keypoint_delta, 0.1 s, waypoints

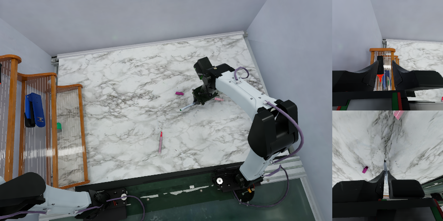R 144 716 245, 2 100 1, 46 0 -89, 11. L -555 419 266, -21 44 87, 97 3 22, 42. Camera 766, 0 96 27, 100 0 0

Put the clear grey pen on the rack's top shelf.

R478472486502500488498500511 L536486516515491503522490515
